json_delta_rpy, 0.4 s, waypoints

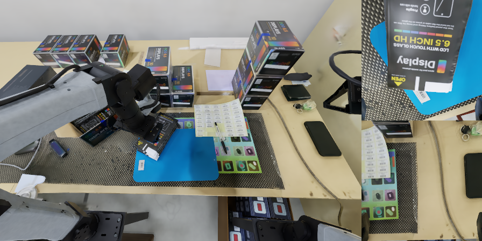R 274 -358 297, 44 1 -90, -1 -100 -1, 98. L 271 157 120, 1 -5 -100, -38 -92 4, 97. Camera 61 11 560, 52 4 -85, 4 -100 -2

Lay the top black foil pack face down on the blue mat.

{"right": {"position": {"x": 0.0, "y": 0.1, "z": 0.1}}, "left": {"position": {"x": 8.5, "y": -4.2, "z": -20.5}, "rotation": {"roll": -0.8, "pitch": 1.7, "yaw": -5.4}, "grip": 1.00}}
